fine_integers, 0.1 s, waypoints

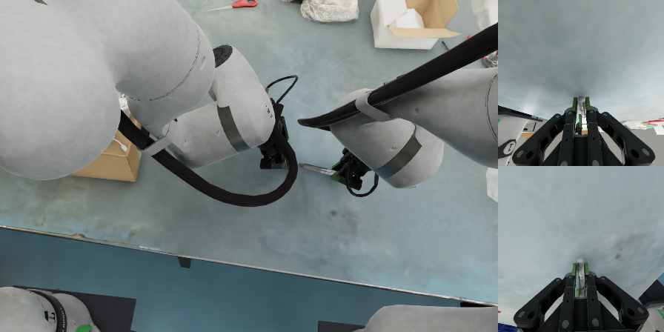R 397 -233 27, 3 25 -97, -99 13 1, 15. L 413 -110 24, -7 -49 -87, 99 -14 0, 16. Camera 0 0 850, 42 -3 -91, 10 -99 8
39702,-23339,2728,-19390,22149,2582,1483,41326,-10964,2430,20742,18018,-5604,1625

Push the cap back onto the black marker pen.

40356,-20823,2679,-19272,22112,2586,0,41366,-11549,2586,20704,18039,-5577,0
